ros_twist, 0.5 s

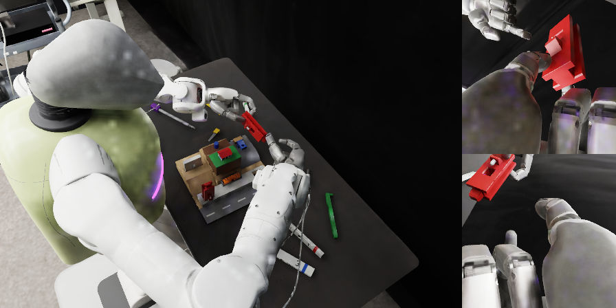R 479 -141 294, 5 97 -24, -72 20 66, 40, tips -45 -67 202, -41 -116 200, -20 -74 103, 1 -77 96, 20 -84 87. L 484 16 241, 20 -93 -31, 97 24 -9, 22, tips -44 77 198, -42 109 198, -20 74 102, 0 76 96, 18 82 86. Camera 68 -598 1023, 30 52 -80, 86 -50 0

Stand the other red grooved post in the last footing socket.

right_twist: {linear: {x: 0.051, y: 0.080, z: -0.077}, angular: {x: 0.19, y: -0.48, z: 0.19}}
right_gripper: {position: 0.043}
right_thumb: {thumb_x: 0.000, thumb_y: 0.000, thumb_z: 0.000}
right_index: {index_x: 0.000, index_y: 0.000, index_z: 0.000}
right_middle: {middle_x: 0.000, middle_y: 0.000, middle_z: 0.000}
right_ring: {ring_x: 0.000, ring_y: 0.000, ring_z: 0.000}
right_little: {little_x: 0.000, little_y: 0.000, little_z: 0.000}
left_twist: {linear: {x: 0.000, y: 0.000, z: 0.000}, angular: {x: 0.00, y: 0.00, z: 0.00}}
left_gripper: {position: 0.000}
left_thumb: {thumb_x: 0.000, thumb_y: 0.000, thumb_z: 0.000}
left_index: {index_x: 0.000, index_y: 0.000, index_z: 0.000}
left_middle: {middle_x: 0.000, middle_y: 0.000, middle_z: 0.000}
left_ring: {ring_x: 0.000, ring_y: 0.000, ring_z: 0.000}
left_little: {little_x: 0.000, little_y: 0.000, little_z: 0.000}
